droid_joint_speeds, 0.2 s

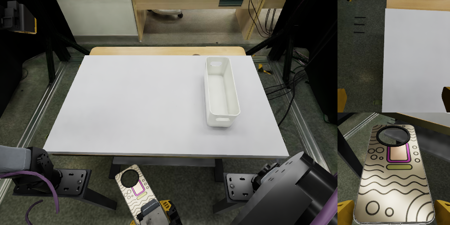R joints 129 118 54 -29 58 97, -76 12 77, 68 51 -52, 57 -82 -6, 77. L joints 12 76 96 -77 7 7, 294 354 391, 55 0 -83, 4 -100 3, 92. Camera -110 -56 625, 56 4 -83, 3 -100 -2

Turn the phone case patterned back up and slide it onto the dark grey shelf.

[0.00, 0.22, 0.02, 0.17, 0.01, 0.07, 0.61, 0.01, 0.02, 0.03, -0.04, 0.02, 0.02, 0.00]
